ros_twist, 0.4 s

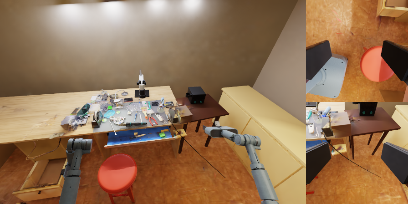R 653 -398 223, 80 1 -61, 2 -100 2, 88. L 347 441 135, -7 26 -96, 97 24 0, 88. Base. Head 0 37. Camera 23 1 926, 80 1 -61, 0 -100 0

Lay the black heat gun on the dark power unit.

right_twist: {linear: {x: 0.000, y: 0.000, z: 0.000}, angular: {x: 0.00, y: 0.00, z: 0.00}}
right_gripper: {position: 0.088}
left_twist: {linear: {x: 0.000, y: 0.000, z: 0.000}, angular: {x: 0.00, y: 0.00, z: 0.00}}
left_gripper: {position: 0.088}
cmd_vel: {linear: {x: 0.049, y: -0.016}, angular: {z: -0.023}}
head: {pan: 0.00, tilt: 0.00}
